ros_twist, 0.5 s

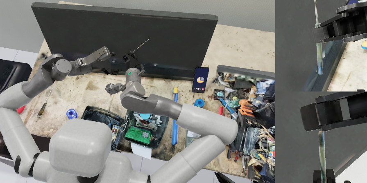R 507 -32 404, 91 23 -34, 6 75 66, 6. L 481 30 366, 61 -65 -46, -79 -54 -29, 72. Camera -110 -185 1237, 47 10 -88, 20 -98 0

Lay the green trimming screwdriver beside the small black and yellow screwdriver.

right_twist: {linear: {x: 0.000, y: 0.000, z: 0.000}, angular: {x: 0.00, y: 0.00, z: 0.00}}
right_gripper: {position: 0.000}
left_twist: {linear: {x: 0.015, y: -0.024, z: 0.002}, angular: {x: 0.01, y: 0.00, z: 0.00}}
left_gripper: {position: 0.029}
